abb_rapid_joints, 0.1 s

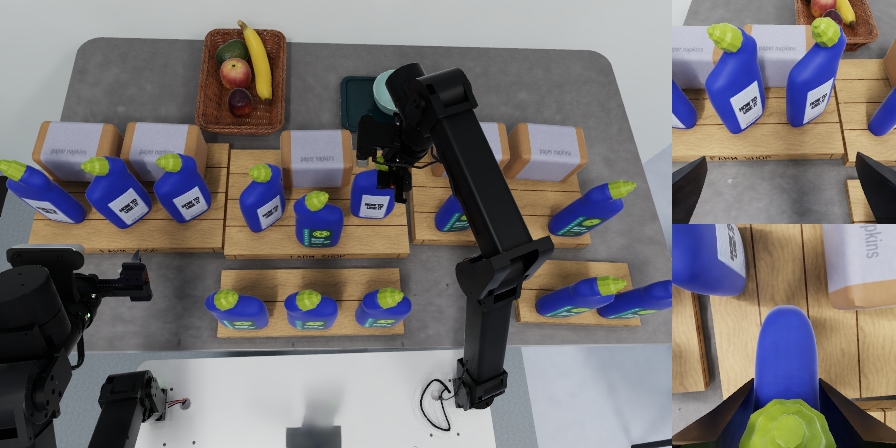R joints 20 121 132 -95 -13 -64, 375 -133 204, 0 24 -97, 99 -10 -3, 36. L joints 4 38 66 -65 5 3, 197 300 293, 78 -1 -62, -1 -100 -1, 87. Camera -7 8 932, 37 -7 -93, -4 -100 6
T_ROB_R: MoveAbsJ [19.7,120.7,131.9,-94.8,-12.9,-63.6], vmax, fine, tool0;
T_ROB_R: g_MoveTo 36.2;
T_ROB_L: MoveAbsJ [4.2,38.1,65.9,-65.1,4.8,3.4], vmax, fine, tool0;
T_ROB_L: g_MoveTo 87.1;

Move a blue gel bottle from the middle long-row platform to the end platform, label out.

T_ROB_R: MoveAbsJ [19.8,120.1,132.0,-94.7,-14.1,-64.0], vmax, fine, tool0;
T_ROB_R: g_MoveTo 0.0;
T_ROB_L: g_MoveTo 87.7;
